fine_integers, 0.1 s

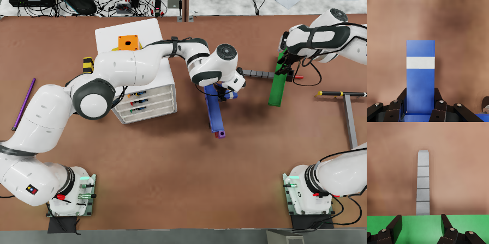R 535 -451 118, 7 21 -98, 95 -32 -1, 64. L 402 -156 83, 4 -10 -99, -99 -13 -2, 39. Camera -98 20 1039, 36 0 -93, -1 -100 -1
53530,-45056,11775,-24378,-17404,-2678,6361,40185,-15573,8330,23205,-20411,1401,3932

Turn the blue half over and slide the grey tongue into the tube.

53572,-45075,11783,-24377,-17404,-2673,6405,40222,-14877,5823,23104,-20283,885,6
